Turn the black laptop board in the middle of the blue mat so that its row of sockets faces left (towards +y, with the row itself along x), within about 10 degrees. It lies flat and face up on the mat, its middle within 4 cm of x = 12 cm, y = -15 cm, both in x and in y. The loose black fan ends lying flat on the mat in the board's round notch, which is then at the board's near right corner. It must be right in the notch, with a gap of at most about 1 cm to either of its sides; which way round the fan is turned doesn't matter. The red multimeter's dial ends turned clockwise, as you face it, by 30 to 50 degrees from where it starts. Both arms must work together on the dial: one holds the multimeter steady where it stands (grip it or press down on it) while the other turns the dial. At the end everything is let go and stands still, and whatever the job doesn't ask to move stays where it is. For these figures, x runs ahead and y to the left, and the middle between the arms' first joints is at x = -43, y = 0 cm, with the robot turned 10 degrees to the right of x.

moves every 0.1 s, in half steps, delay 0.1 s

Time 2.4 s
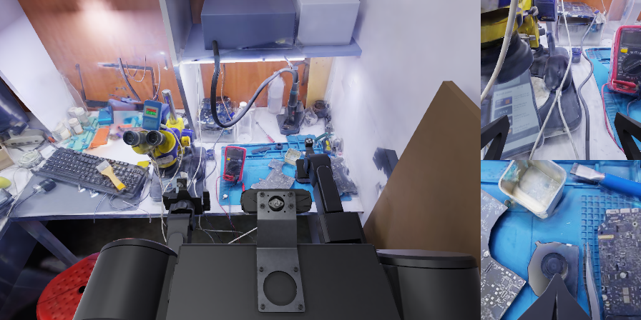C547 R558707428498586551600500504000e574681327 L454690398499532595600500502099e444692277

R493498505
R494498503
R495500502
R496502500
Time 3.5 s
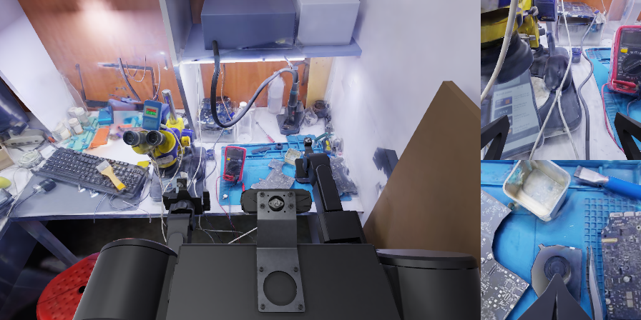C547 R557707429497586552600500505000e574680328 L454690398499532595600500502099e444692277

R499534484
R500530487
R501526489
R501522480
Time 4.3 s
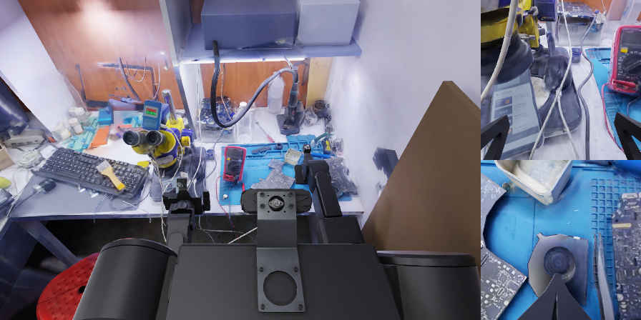C547 R557712425497586550600501505000e574682324 L454690398499532595600500502099e444692277

R507506465e518512471
R512506465
R523504465
R525506466
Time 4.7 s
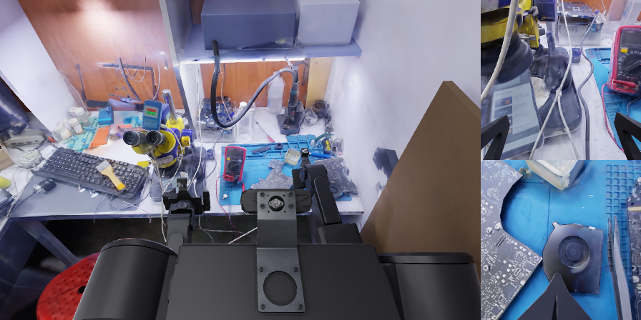C547 R554712420494586550600503507000e574684320 L454690398499532595600500502099e444692277

R522504467501502494500
R523502469501502494500
R521496473503502495500
R523494474503502495500
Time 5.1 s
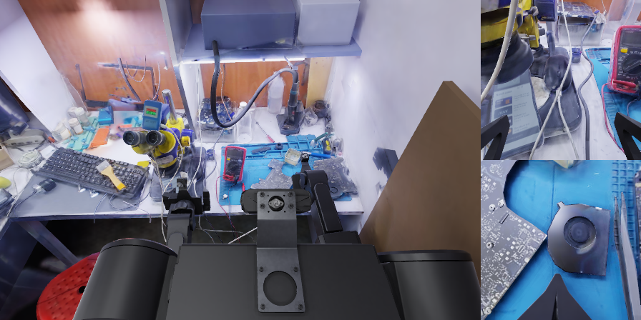C547 R553713415494587549600503507000e574686315 L454690398499532595600500502099e444692277

R522496471501502494500
R525488479501502494500
R526476489504502493500
R526466498504502493500
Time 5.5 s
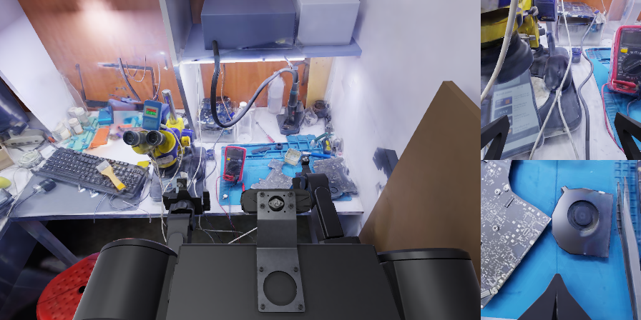C547 R552712411493587549600504507000e574687312 L454690398499532595600500502099e444692277

R528466499504502493500
R527476501506502494500
R529482502506504494500
R529488502504504493500
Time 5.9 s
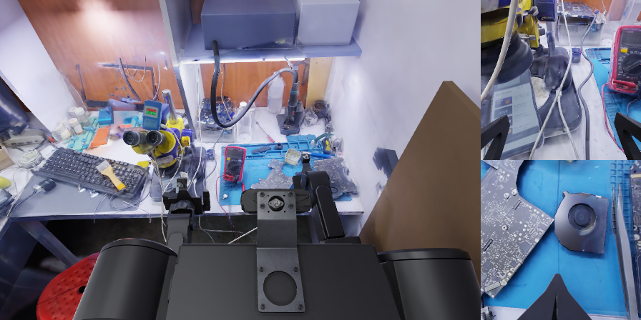C547 R552709410493587549600504507000e574687312 L454690398499532595600500502099e444692277

R527490501504502493500
R527490501504502493500
R527490501504502493500
R521494500
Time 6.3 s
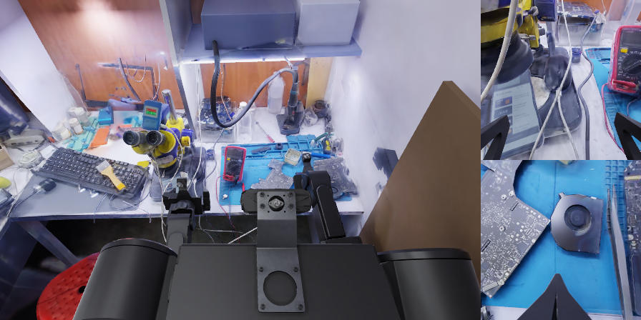C547 R554708410495587549600502506000e575687312 L454690398499532595600500502099e444692277

R509498500
R504500500
hold
R504500497
hold
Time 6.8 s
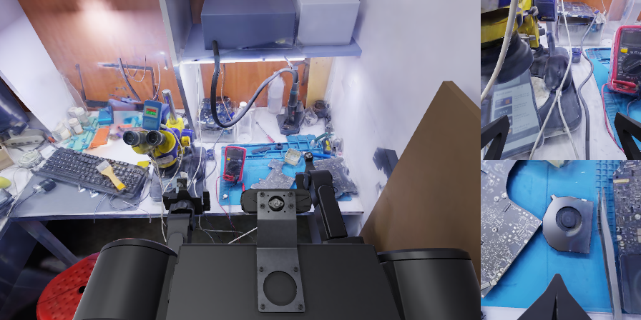C547 R555708410497587550600501506000e576687312 L454690398499532595600500502099e444692277

hold
hold
hold
R500500530496500500500
R500500559491500500500
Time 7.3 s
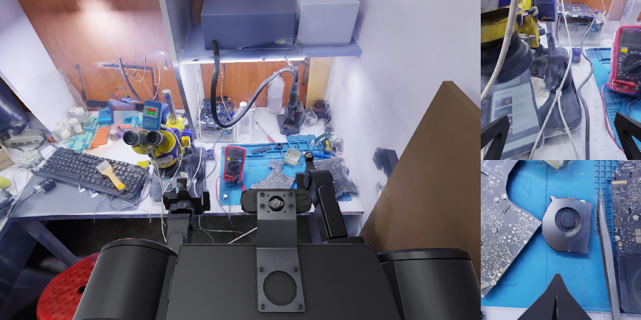C547 R556707411497587550600500506000e576686314 L454690398499532595600500502099e444692277

R499498570491498500500
R494506567490498502500
R491520563487498502500
R487526554486498504500
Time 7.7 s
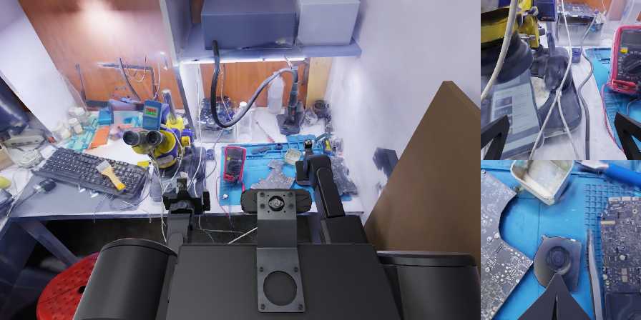C547 R557705424499588547600498506000e576681326 L454690398499532595600500502099e444692277

R482520560491498504500
R478528563493498505500
R473534551491498504500
R468534522490498506500
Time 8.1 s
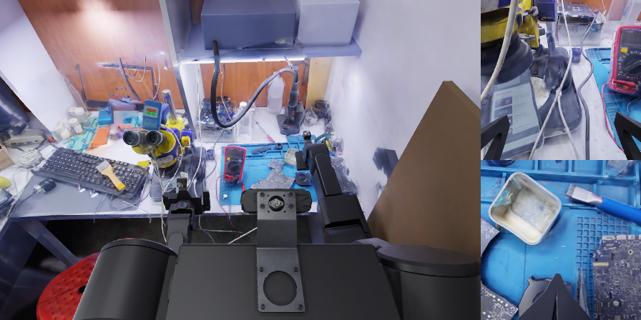C547 R560707437500589546600497506000e576673338 L454690398499532595600500502099e444692277

R462538498492496507500
R465538493494496506500
R466538491494498506500
R467528480494498506500
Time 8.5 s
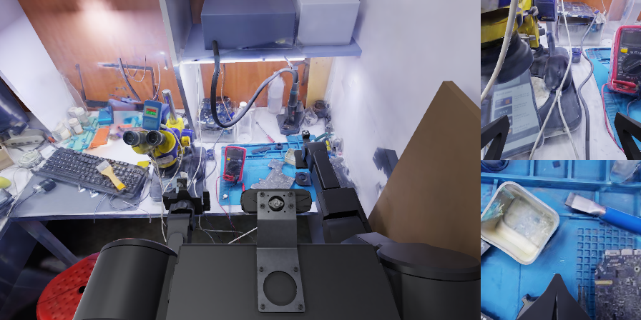C547 R560710440500589545600497506000e576670341 L454690398499532595600500502099e444692277

R469520470494496506500
R470518463497496505500
R475508466
R477502470e506518476
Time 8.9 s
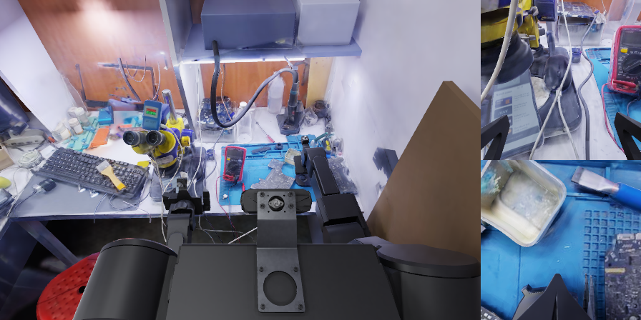C547 R559713435499590543600498507000e576673338 L454690398499532595600500502099e444692277

R480504469e506518476
R486506467
R493508467
R488508467
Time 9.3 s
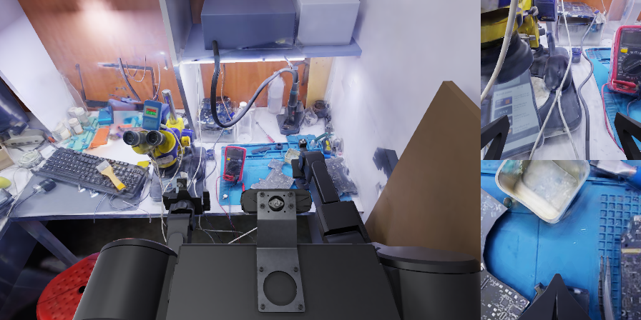C547 R555713430497590543600500508000e576676333 L454690398499532595600500502099e444692277

R486510467
R482488483
R478466499
R479466509
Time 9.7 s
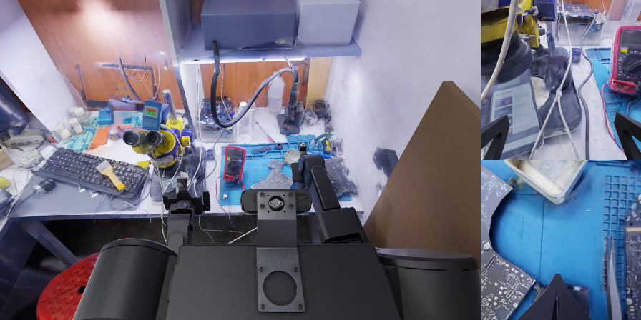C547 R555712426498591541600499507000e576679330 L454690398499532595600500502099e444692277

R481478510
R486490506
R485496503
R485496503
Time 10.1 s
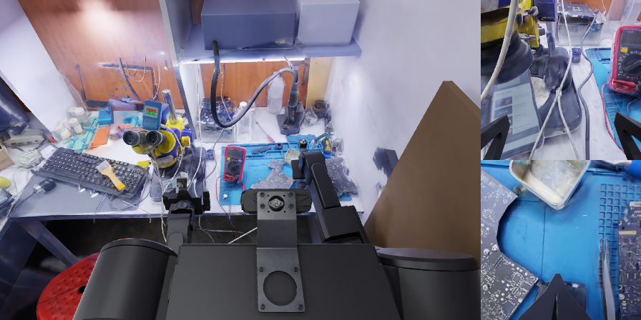C547 R554709427498591542600499507000e576678331 L454690398499532595600500502099e444692277

R485496503
R486496501
R486498501
R488498501
R493498501
hold
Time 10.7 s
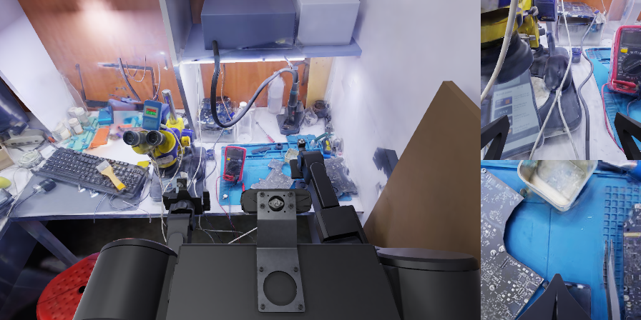C547 R553709427497590542600500508000e575678331 L454690398499532595600500502099e444692277

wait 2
R478502520502492501500
R458504541506484501500
R446510551504482502500
R450520539499484502500
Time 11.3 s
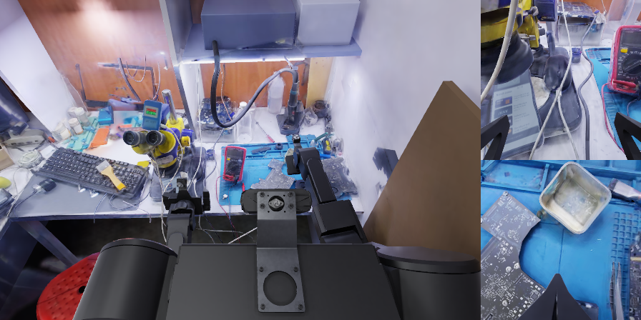C547 R548706433494588548599499515000e574676335 L454690398499532595600500502099e444692277

R470526518496490503500
R491532500494496503500
R502538492495500502500
R504538493
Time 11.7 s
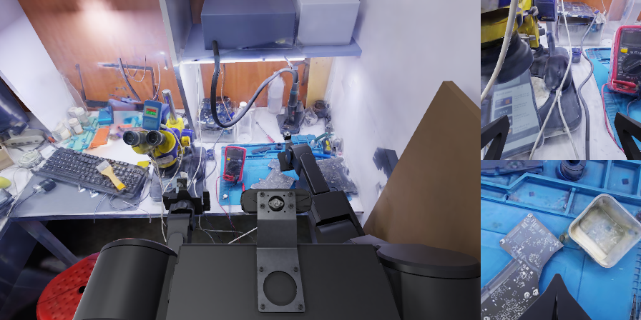C547 R542708438490587548598499521000e571672340 L454690398499532595600500502099e444692277

R502538492
R494532490
R482522491e500496504
R475516491e497496505
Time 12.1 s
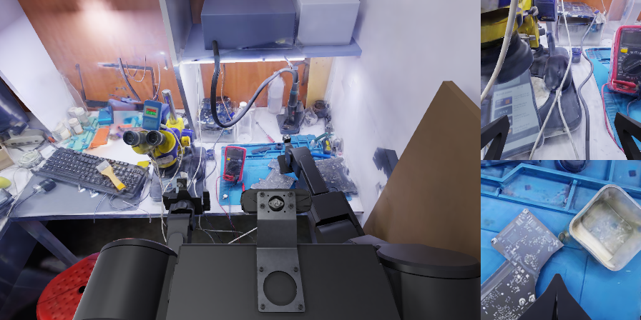C547 R541712438491587548598499521000e571672340 L454690398499532595600500502099e444692277

R480512494
R488510496
R486510497
R484510496
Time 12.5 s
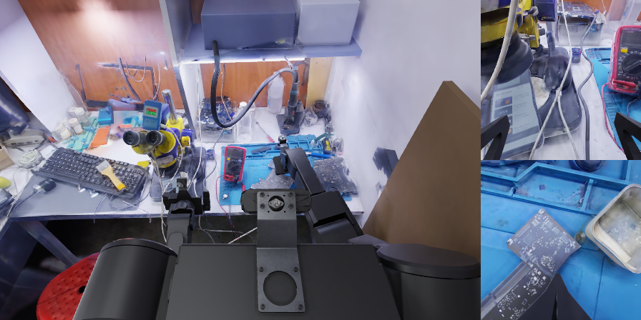C547 R537712437490588547598500521000e570671341 L454690398499532595600500502099e444692277

R486510497
R491510495
R496512495
R502512496
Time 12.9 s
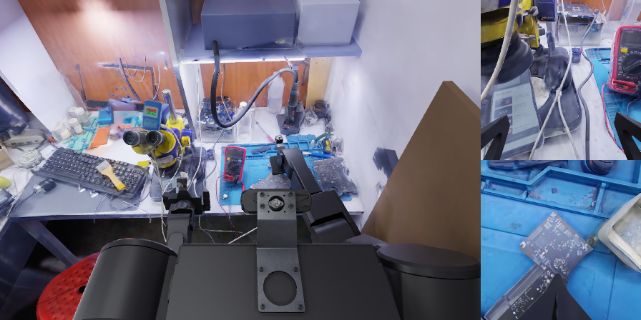C547 R534712437489587547598500522000e568671341 L454690398499532595600500502099e444692277

R505512496
R505512496
R505512496e509496505
R505512496e509496505
R507512495
R511510497
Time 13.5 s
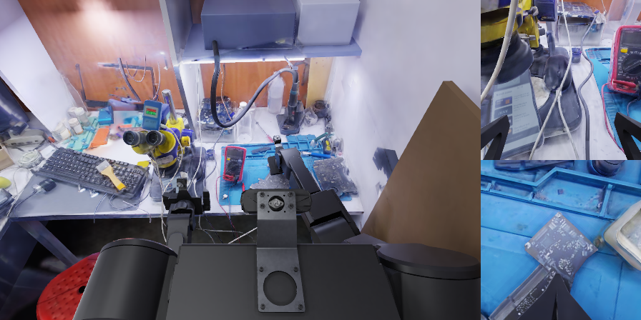C547 R533712437489587547598500522000e568671342 L454690398499532595600500502099e444692277

R513508498
R513508498
R510506498
R510506498
R510506498
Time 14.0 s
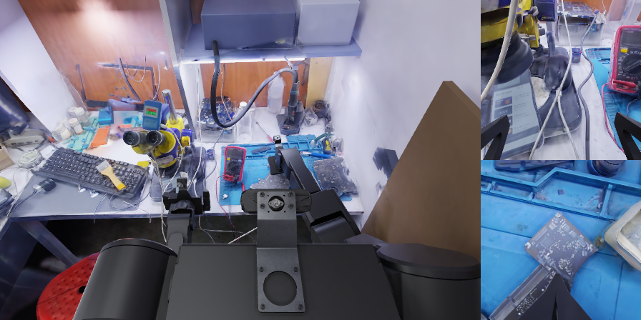C547 R533712437489587547598501522000e568671342 L454690398499532595600500502099e444692277

R511494497
R512482495
R540484501
R559488509
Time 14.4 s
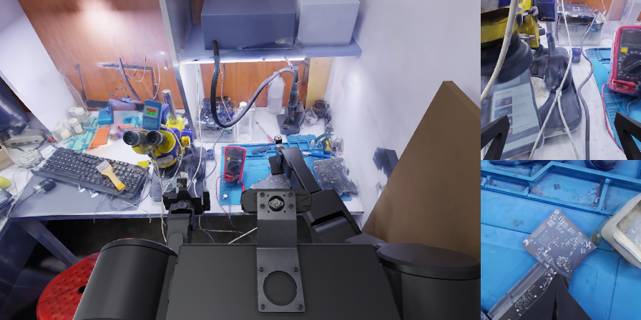C547 R535712437490589545598500522000e570670342 L454690398499532595600500502099e444692277

R556490509
R526496507
R494500503
R486506501
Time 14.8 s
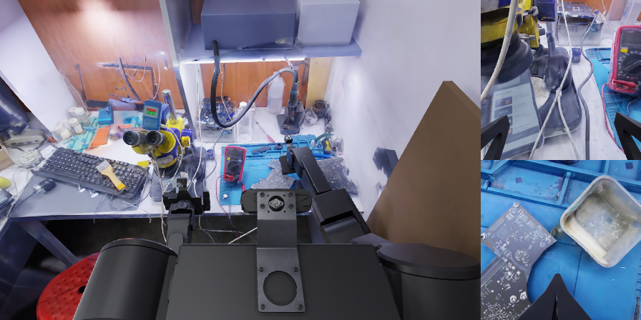C547 R544712438492588546598498521000e575670342 L454690398499532595600500502099e444692277

R485514499
R485508499
R483500498
R476494499
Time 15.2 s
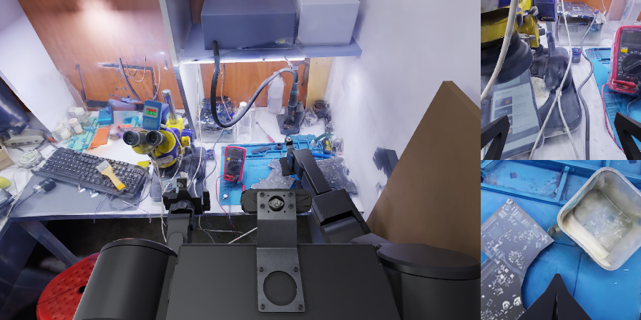C547 R545715438492588546598498521000e575670342 L454690398499532595600500502099e444692277

R467494498
R462494498
R454494498
R447494497
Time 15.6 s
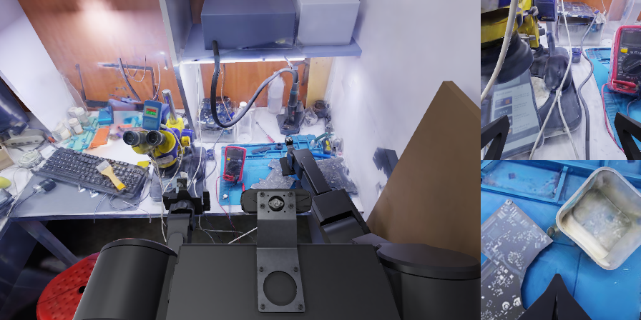C547 R545715438492588546598499520000e575670342 L454690398499532595600500502099e444692277

R445494498
R449494498e483496507
R454494498e485496508
R454494496501494503500
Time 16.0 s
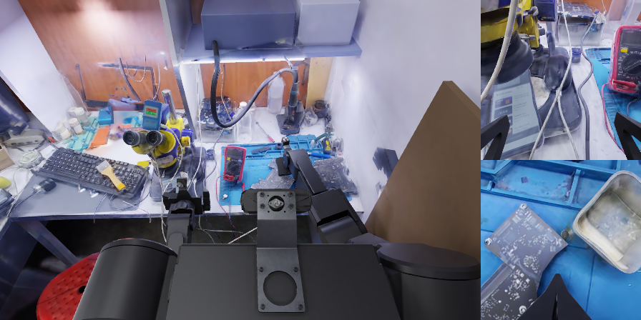C547 R541715438492588546598499519000e573670342 L454690398499532595600500502099e444692277

R500500500500500500500
R500500500
hold
R494500499
R493494501
R492490502
R492490502
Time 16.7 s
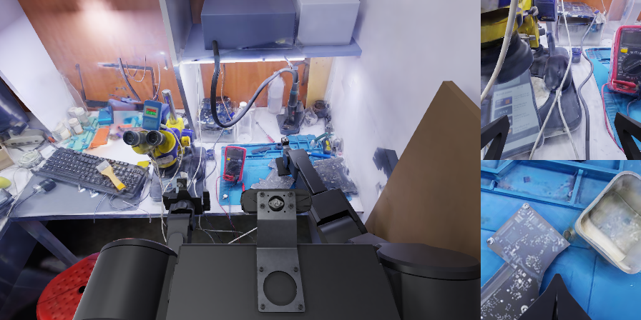C547 R541715438492588546598499519000e573670342 L454690398499532595600500502099e444692277

R494490503
R494490503502498501540
R491490504502498501540
R491490504502500501540
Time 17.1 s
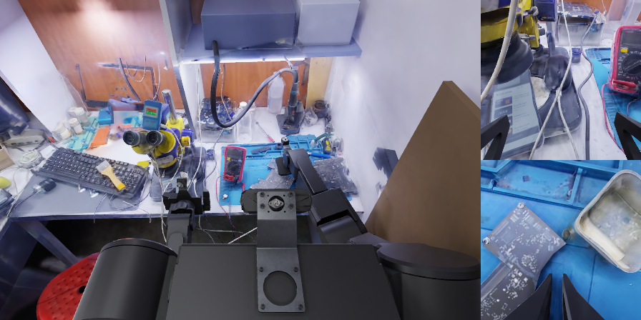C547 R541715438492589545598499519020e573670342 L454690398499532595600500502099e444692277

R492492502502500501525
R494494503502498501512
R495494502
R496494503
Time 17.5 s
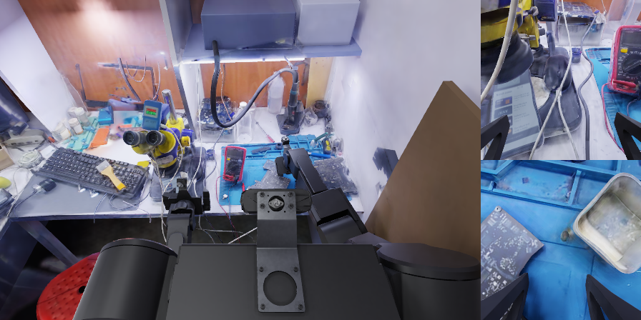C547 R541714438492589546598499519054e573670342 L454690398499532595600500502099e444692277

R496494503
R496496503
R497496501
R497496501
R497496501
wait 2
R497480501
R497462501
R469446515504488500531
R443444526505476498531
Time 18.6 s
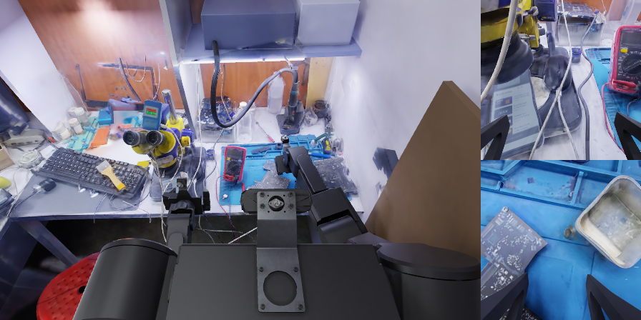C547 R540712437491589544598499521062e573669343 L454690398499532595600500502099e444692277

R437458530506474497517
R439482522504478500500
R455514503498484499500
R473524499495490497500
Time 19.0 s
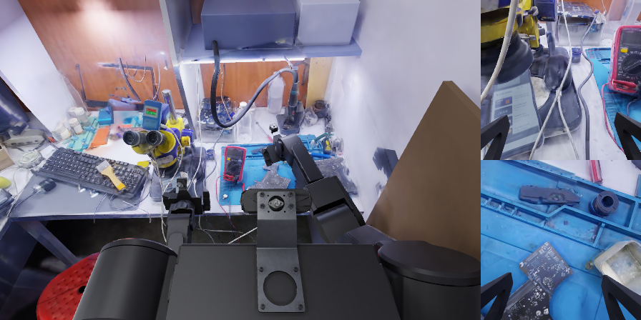C547 R531703443485587547593497535085e570664348 L454690398499532595600500502099e444692277

R475516500496492498500
R479506505498494499500
R486510501
R490518497
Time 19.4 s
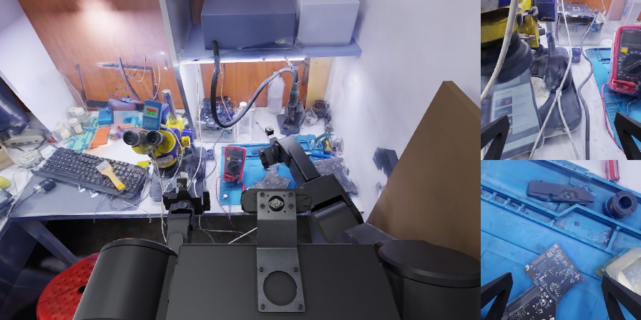C547 R528706443484588546592496539085e569663350 L454690398499532595600500502099e444692277

R491520495
R488522496e503492506
R488518496e502490508
R501510498
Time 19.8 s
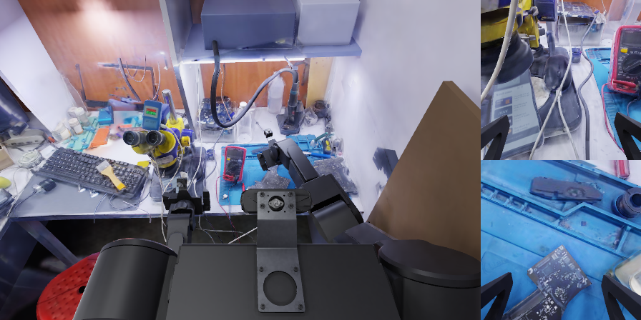C547 R526708443482588545592498540085e569662350 L454690398499532595600500502099e444692277

R508502502
R505502503
R505502503
R505502503
R504502502
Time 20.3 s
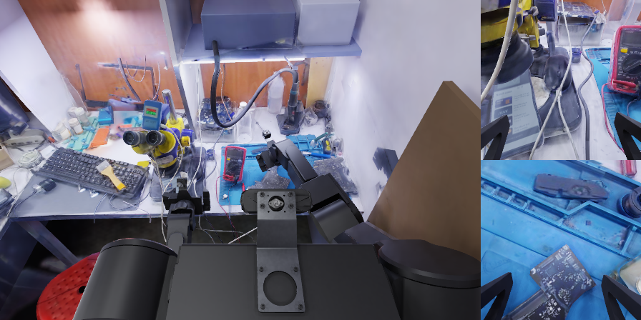C547 R526709443483588545591497541085e569662351 L454690398499532595600500502099e444692277

hold
hold
hold
hold
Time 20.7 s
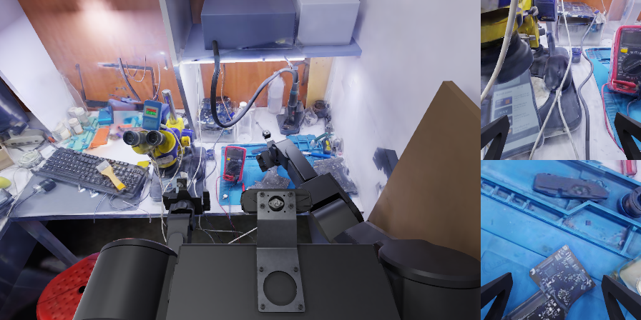C547 R526709443483588544591497541085e569661351 L454690398499532595600500502099e444692277

hold
R510502498
R516506495
R518512496
R517518498
R510518494
R509524491
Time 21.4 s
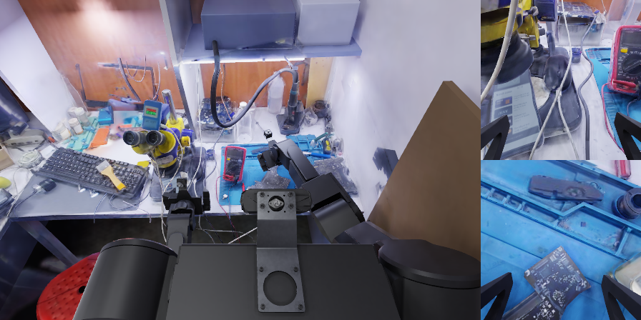C547 R527709443483587546591497540085e570661351 L454690398499532595600500502099e444692277

R508524493
R506528492
R505526491
R504518493
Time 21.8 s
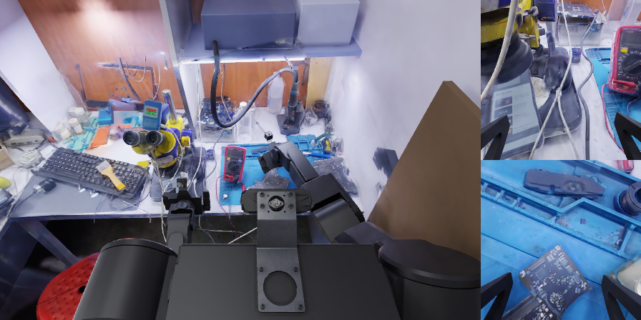C547 R528712443483587545592497540085e570661351 L454690398499532595600500502099e444692277

R501512494
R499510493
R499508493
R498508495499500497465
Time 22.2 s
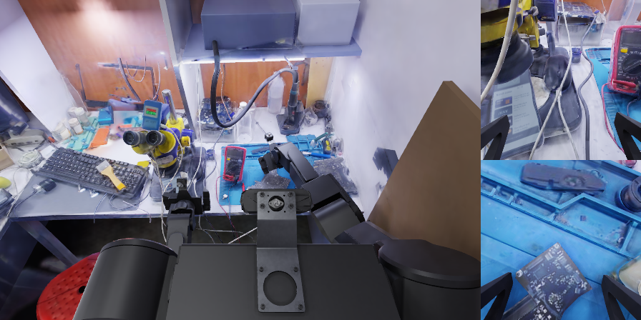C547 R528713443483588545592497540085e570661351 L454690398499532595600500502099e444692277

R498508495501500498465
R498508495500500500479
R501508494498500499479
R501508494498500499479
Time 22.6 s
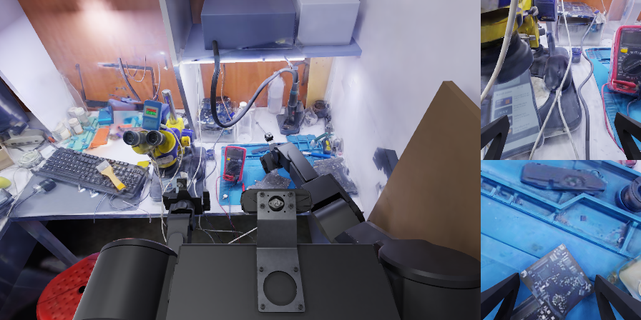C547 R528713443483588545592497540071e570661351 L454690398499532595600500502099e444692277

R500506496
R500506496
R500506496
R500506496
R502508496
R502506496
R503508495
R503506495
R502488496
R501472498
R500454504
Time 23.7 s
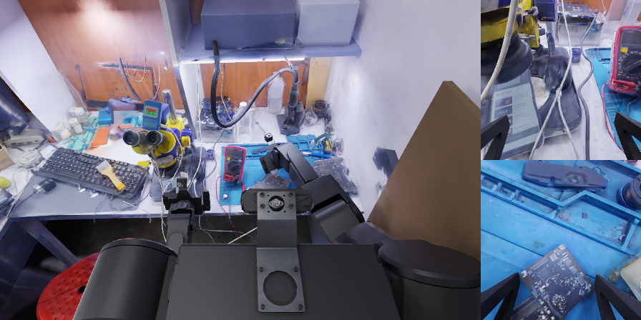C547 R528713442484589544592496540071e570662350 L454690398499532595600500502099e444692277

R501442512
R520442509508518502490
R542448502510534503490
R547458493510536503490
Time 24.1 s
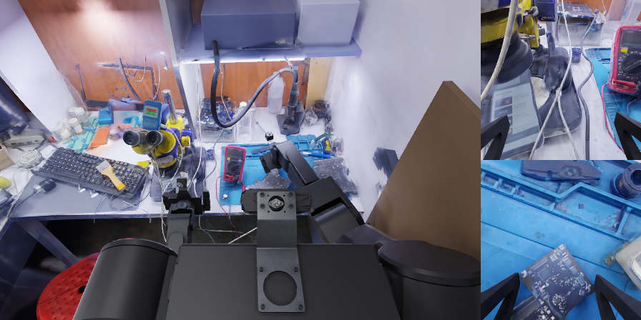C547 R530709439489590543595496532071e570664348 L454690398499532595600500502099e444692277

R548466491508538502490
R541458499510538503490
R532456503511538506490
R518458509511536506490
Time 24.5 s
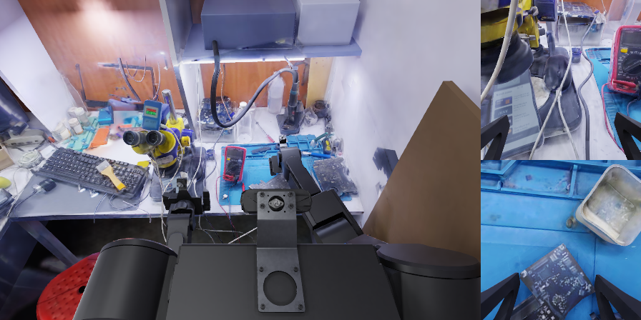C547 R539710434502590544600494508071e570671342 L454690398499532595600500502099e444692277

R506464510509536505490e480492512
R485472510505534507490e469486520
R482478513504532505490
R482478517504534502490
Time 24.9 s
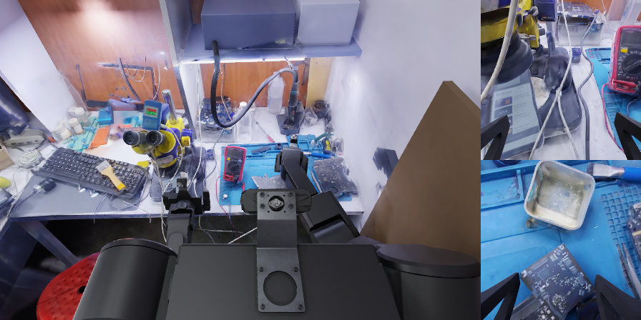C547 R546708432516588544597495475071e567671341 L454690398499532595600500502099e444692277

R484476521504534505490
R488478523504520505490
R489486521503506504490
R493492517e505482521
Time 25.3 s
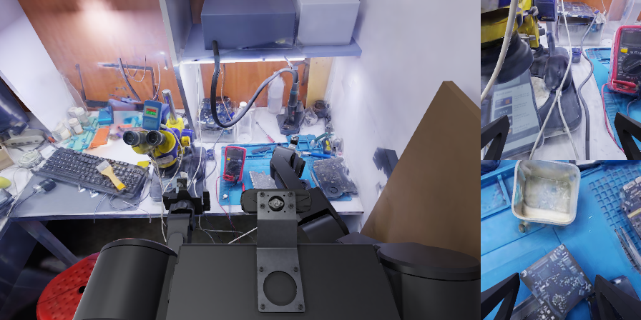C547 R545709432524588541590495458071e560670344 L454690398499532595600500502099e444692277

R491490518e508480520
R497482523505496498490
R507480524
R507478522
